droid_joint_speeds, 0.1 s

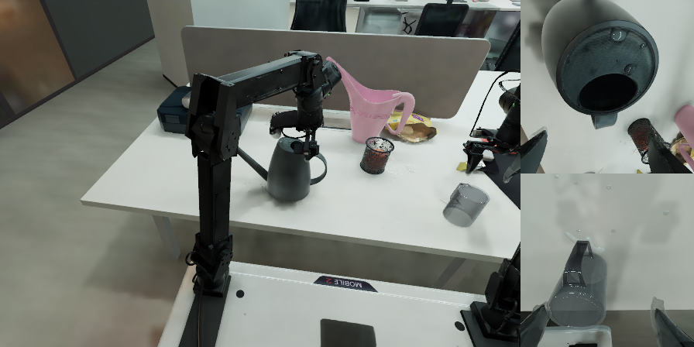R joints -12 111 106 -88 0 -9, 345 -382 140, -10 0 -100, -6 -100 0, 88. L joints -34 97 96 -69 -6 -119, 334 104 191, 29 -9 -95, 95 -4 30, 87. Camera -307 144 622, 75 11 -65, 15 -99 0

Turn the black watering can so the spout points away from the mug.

[0.00, 0.00, 0.00, 0.00, 0.00, 0.00, 0.00, -0.02, -0.18, -0.16, 0.12, -0.03, 0.00, 0.00]
